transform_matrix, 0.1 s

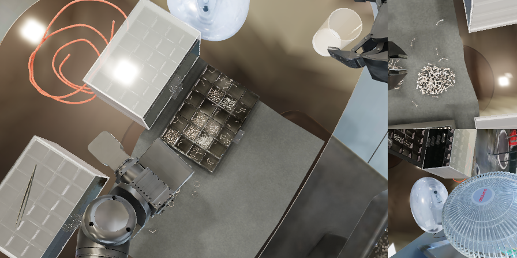R 196 -349 234, 82 10 -56, 14 -99 4, 105. L 311 81 49, 1 1 -100, -17 -99 -1, 13. Camera 234 52 976, 9 -13 -99, -84 -55 0
right matrix: 0.551 0.143 0.822 0.196 0.112 -0.989 0.097 -0.349 0.827 0.039 -0.561 0.234; gripper: 0.105
left matrix: 0.985 -0.172 0.008 0.311 -0.172 -0.985 0.006 0.081 0.007 -0.007 -1.000 0.049; gripper: 0.013

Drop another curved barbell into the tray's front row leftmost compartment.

right matrix: 0.552 0.142 0.822 0.196 0.112 -0.989 0.096 -0.349 0.827 0.039 -0.561 0.234
left matrix: 0.985 -0.175 0.004 0.294 -0.175 -0.985 -0.005 0.052 0.005 0.004 -1.000 0.050; gripper: 0.000
